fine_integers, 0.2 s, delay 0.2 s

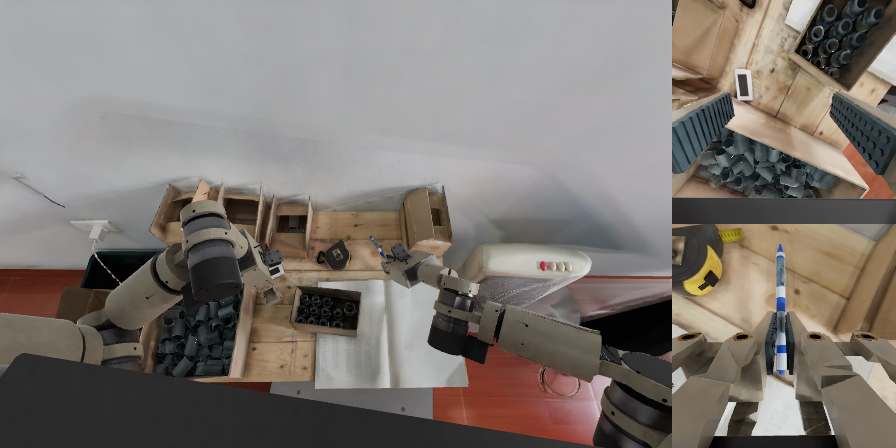R 500 -57 48, 44 32 -84, 59 -81 0, 7. L 374 203 152, 6 -7 -100, -84 -55 -1, 75. Base. Head 8 62. Camera 174 7 831, 47 9 -88, 14 -99 -3
50048,-5717,4804,-27120,-8842,-8105,704,37357,20332,15224,27302,-14764,1270,7485,0,0,0,1388,10796

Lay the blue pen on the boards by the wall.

50603,-5232,3793,-27120,-8842,-8105,0,37357,20336,15239,27300,-14768,1270,7534,0,0,-1,1396,10804
